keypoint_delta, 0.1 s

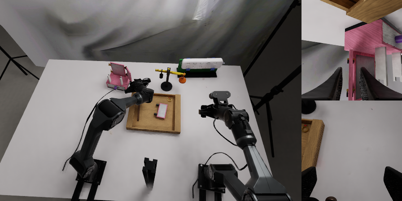R 291 716 375, -3 81 58, 100 2 2, 88. L -104 827 615, -43 51 75, -86 1 -50, 22. Camera 930, 0 86 51, 100 0 0

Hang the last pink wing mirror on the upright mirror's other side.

R472507527485514465489505504 L494480486499519485499505499
